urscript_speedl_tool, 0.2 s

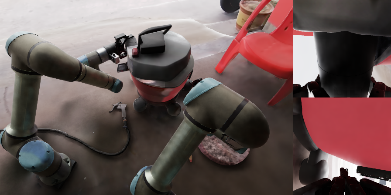R 263 834 713, -41 31 86, -13 -95 28, 0. L -79 675 879, 82 -1 58, 3 100 -3, 74. Camera 975, 0 81 59, 100 0 0

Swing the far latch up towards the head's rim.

speedl(in_tool([0.005, -0.001, 0.012, 0.00, 0.00, 0.00]), a=5) # right
rq_move(255) # right
speedl(in_tool([0.000, 0.000, 0.000, 0.00, 0.00, 0.00]), a=5) # left
rq_move(159) # left
